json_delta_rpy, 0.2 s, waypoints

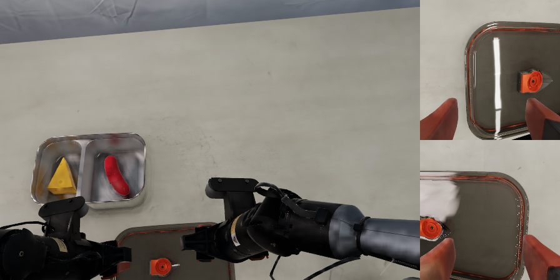R 149 -38 72, 12 29 -95, -1 -96 -29, 59. L 144 152 73, 10 -35 -93, -6 -94 34, 59. Camera -12 -3 729, 49 -6 -87, -12 -99 0

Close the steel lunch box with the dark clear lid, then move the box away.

{"right": {"position": {"x": -17.3, "y": -17.9, "z": -5.5}, "rotation": {"roll": 3.0, "pitch": 1.3, "yaw": -2.7}}, "left": {"position": {"x": -2.7, "y": 1.9, "z": -4.9}, "rotation": {"roll": 0.4, "pitch": 0.6, "yaw": 0.1}, "grip": 0.61}}
